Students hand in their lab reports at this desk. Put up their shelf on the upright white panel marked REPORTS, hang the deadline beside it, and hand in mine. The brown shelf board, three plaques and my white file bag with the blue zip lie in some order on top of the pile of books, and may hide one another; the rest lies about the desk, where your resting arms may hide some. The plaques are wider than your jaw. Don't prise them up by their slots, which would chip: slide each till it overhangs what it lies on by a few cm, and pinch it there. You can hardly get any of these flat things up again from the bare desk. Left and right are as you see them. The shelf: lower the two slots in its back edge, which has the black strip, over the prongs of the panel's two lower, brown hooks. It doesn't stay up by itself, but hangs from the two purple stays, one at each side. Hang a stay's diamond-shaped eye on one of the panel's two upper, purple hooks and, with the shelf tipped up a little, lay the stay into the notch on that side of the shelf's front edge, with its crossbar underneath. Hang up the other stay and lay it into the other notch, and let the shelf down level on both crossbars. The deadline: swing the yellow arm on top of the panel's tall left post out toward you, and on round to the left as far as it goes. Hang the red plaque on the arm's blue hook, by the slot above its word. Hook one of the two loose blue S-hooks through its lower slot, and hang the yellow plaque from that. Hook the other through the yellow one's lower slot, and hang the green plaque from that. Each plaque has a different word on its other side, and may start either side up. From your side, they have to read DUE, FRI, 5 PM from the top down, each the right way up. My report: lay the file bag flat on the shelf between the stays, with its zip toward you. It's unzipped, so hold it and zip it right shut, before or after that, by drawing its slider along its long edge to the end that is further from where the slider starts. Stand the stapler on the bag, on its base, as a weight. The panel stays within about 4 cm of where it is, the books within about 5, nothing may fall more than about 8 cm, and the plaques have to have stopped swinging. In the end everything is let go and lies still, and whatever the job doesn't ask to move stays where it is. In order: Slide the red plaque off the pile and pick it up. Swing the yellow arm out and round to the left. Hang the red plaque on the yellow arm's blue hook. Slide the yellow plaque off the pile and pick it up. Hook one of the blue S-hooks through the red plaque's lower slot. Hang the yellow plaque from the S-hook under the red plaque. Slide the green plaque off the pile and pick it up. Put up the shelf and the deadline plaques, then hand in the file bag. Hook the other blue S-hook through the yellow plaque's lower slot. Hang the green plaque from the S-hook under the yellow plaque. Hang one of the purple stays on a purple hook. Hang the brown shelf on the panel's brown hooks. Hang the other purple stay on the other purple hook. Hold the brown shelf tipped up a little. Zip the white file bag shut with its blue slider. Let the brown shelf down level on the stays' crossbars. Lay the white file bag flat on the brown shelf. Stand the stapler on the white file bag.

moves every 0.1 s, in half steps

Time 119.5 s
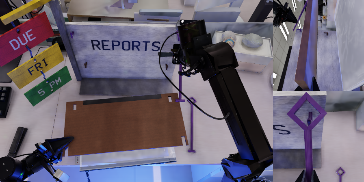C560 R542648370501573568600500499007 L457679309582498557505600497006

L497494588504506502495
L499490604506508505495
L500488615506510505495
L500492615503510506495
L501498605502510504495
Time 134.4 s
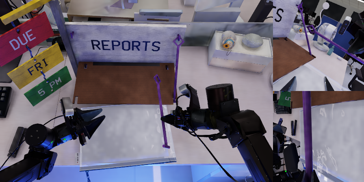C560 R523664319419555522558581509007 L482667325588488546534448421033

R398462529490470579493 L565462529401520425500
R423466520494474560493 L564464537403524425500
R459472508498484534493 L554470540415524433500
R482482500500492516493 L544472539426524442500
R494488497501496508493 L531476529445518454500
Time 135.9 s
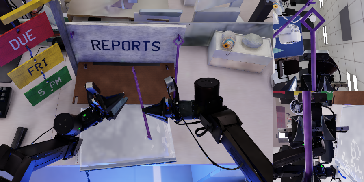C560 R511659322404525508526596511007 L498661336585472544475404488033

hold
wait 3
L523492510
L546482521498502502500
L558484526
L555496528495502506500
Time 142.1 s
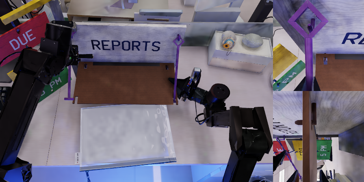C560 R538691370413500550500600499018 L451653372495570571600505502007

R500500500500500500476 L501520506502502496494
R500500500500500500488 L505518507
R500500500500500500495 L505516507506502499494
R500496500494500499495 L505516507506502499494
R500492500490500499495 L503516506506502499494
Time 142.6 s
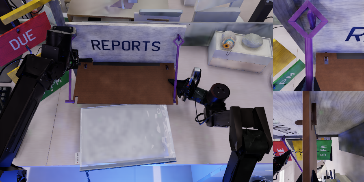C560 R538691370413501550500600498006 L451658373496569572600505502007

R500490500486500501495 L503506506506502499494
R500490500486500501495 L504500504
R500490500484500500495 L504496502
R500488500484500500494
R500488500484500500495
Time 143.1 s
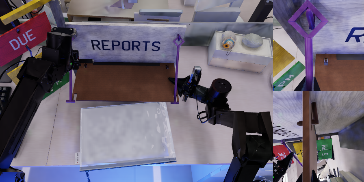C560 R538689370413507549500599487006 L451658373496567574600504501007

R500488500484500500495
R500492500490500501495
hold
hold
hold
hold
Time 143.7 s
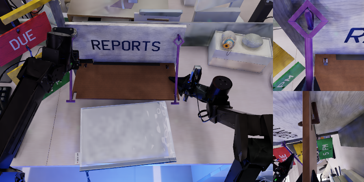C560 R538688371413509549500598482006 L451658373497567574600504501007

L502504500504498498494
L506506503508496497494
L504506504512496497494
L499502506514496499494
L497500508514496499494
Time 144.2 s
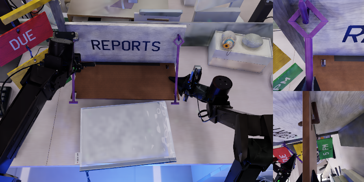C560 R538688371413509549500598482006 L452661373497563578600503502007

L497500510514498499494
L497502508514498499494
L497502508512498501494
L497500508512498501494
L497500508512498501494
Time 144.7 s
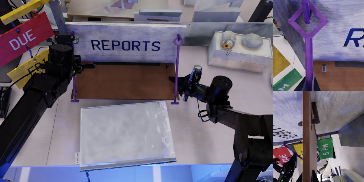C560 R538688371413509549500598482006 L452662374497556583600502502007

L498498504510498501494
L498496504506498501494
L498496502
hold
hold
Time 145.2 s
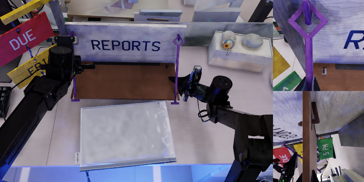C560 R538688371413509549500598482006 L452662375496553585600502503007

hold
hold
hold
hold
L500500500500500500524
L500500500500500500524
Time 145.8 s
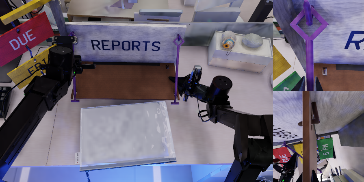C560 R538688371413509549500598482006 L451662375496553585600502503020

R498504500506500499495 L500500500500500500518
R498508498510500499495
R500510498516500500495 L503486474
R502512500518500500494 L503470450
R500512500516500500495 L501474436499506494500
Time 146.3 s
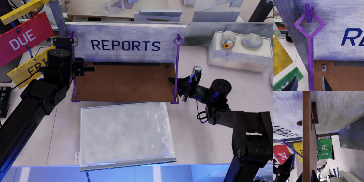C560 R538689370413505550500599489006 L452658369497552586600503502030

R500510500516500500494 L495492435497508488500
R500512500516500500495 L490522421489516473500
R500512498516500500495 L488536406484522460500
R500508498512502499495 L488548388479526448500
R500504500506502499494 L493560377476528439500
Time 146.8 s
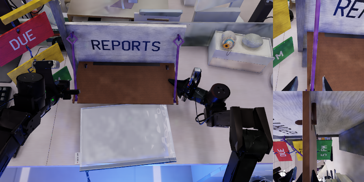C560 R538691370413501550500600498006 L447663346522557579597476490030

R500508500504500498523 L500572371473528433500
R500512500502500498523 L503574374471526431500
R525514489498502496517 L511576376468522426500
R553512475495502491500 L515576377466520422500
R566506465493506491500 L521572380466518420500
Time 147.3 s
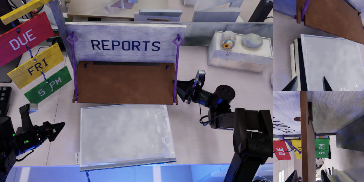C560 R544692367414504550502600496027 L446682316562550560567426492030

R561502458493508491500 L522564384468516420500
R550498443489518493500 L528548392472514425500
R547490433487526495500 L531536401475512429500
R536482429488530495500 L533522421484512442500
R524480430489528493500 L531516439487512452500
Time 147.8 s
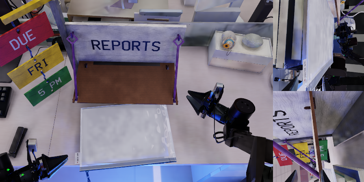C560 R555687352423511563504599487027 L451694294584523549523403506030

R498476425493522491500 L536512462493516469500
R480472421495518489500 L543512476496520477500
R454472419495510487500 L527504489499514486500
R436474419494504485500 L511494495499506492500
R416486421488492481500 L505494494497504494500
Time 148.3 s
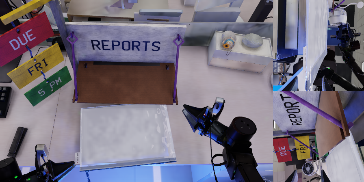C560 R544675332428517567511599487027 L456696291590515542514401505030

R408494422484486478500 L505498492497504494500
R397500429483480474500 L503498494497504494500
R393502432483476472500 L503498494497504494500
R392510436483474466500 L505498494
R392512436486474462500 L502498496
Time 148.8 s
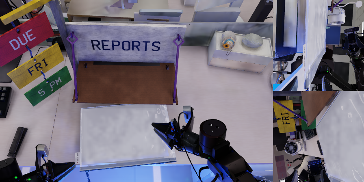C560 R516672313420538546533593481027 L457696290590513541512401506030

R392518438489474457500
R392522438491472453500
R394532438494472445500
R394538434496472441500
R400546437500472440500
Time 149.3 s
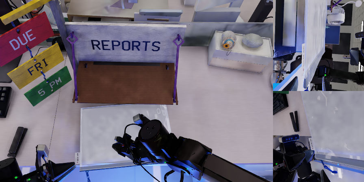C560 R488675297431568522567573487027 L457696290591512540511401506030

R406552440505474438500
R417562445511476439500
R427570448515476439500
R448564462514480447500
R463552474513484457500
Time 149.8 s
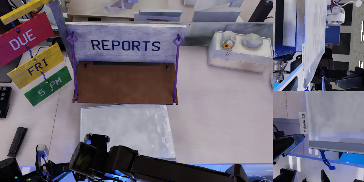C560 R467686283459590515591540506027 L457696290591512540511401506030

R487530491511492475500
R504518500507496487500
R509508507505500492500
R507508507505500494500
R507508507505500494500
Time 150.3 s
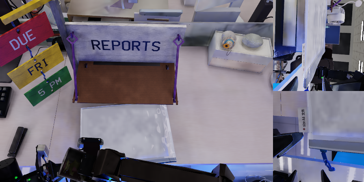C560 R466688282465592517594534508027 L457696290591512540511401506030

R505508507505500494500
R506508503503498494500
R504506500
hold
hold
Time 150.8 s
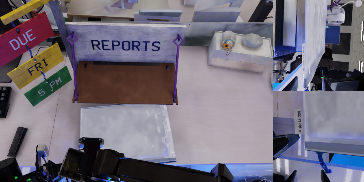C560 R467689283467593518594532509027 L457696290591512540511401506030

hold
L515502506498502502500
L533506512498506504500
L538508522499504508500
L535506528499500508500
R500520502 L533506528499500508500
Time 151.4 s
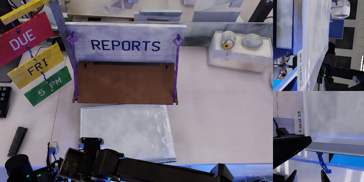C560 R467690283467593518594532509027 L465698291593516533515401508030

R502538502 L533506526499500506500
R502548502 L518502522
R500542502 L504496517
R498532502 L499496512502494502470
R498524502 L497496510502496502470
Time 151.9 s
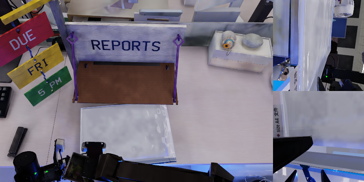C560 R468700283468593518595530509027 L469699293593518532517402508014

R496510504 L497498510502496502483
R496502502 L497504508498496502490
L497504508498496502491
L497504506498496502491
L497504506
L497504506
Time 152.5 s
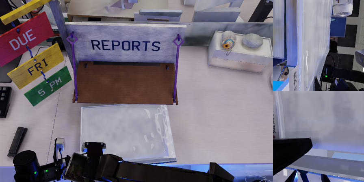C560 R467701283467593518595531510027 L469698293593518531517402507010

L497504506
L498504504
L498504504
L498504504
L498504504
L498504504
L498504504
L498504504
L498504504
L498504504
L498504504
R512502501 L498502504
R524504503 L498502504
R542502506500500498500 L498504504
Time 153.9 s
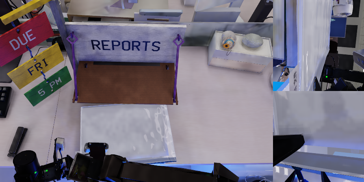C560 R470701283466592517594533509027 L469698293593518532517402506010

R559502508501500494500 L498504502
R579504512501500488500
R587506513502500484500
R593508516502500482500
R597508516502500480500
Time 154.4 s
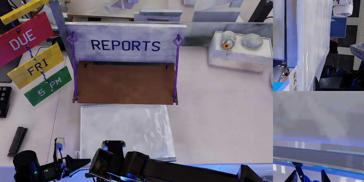C560 R485700284469594516595530510028 L469698294593518532517402506010

R599508517502500478500
R599508517503500476500
R599508517503502474500
R599508515503502474500
R601508515503500474500
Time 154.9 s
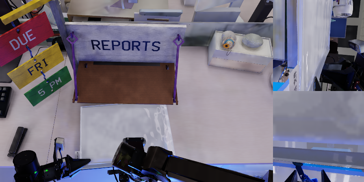C560 R503700286478597515597520510028 L469698294593518532517402506010

R603508515503500474500
R603508517503500474500
R603508515503500474500
R603508515503500476500
R603508515504500478500
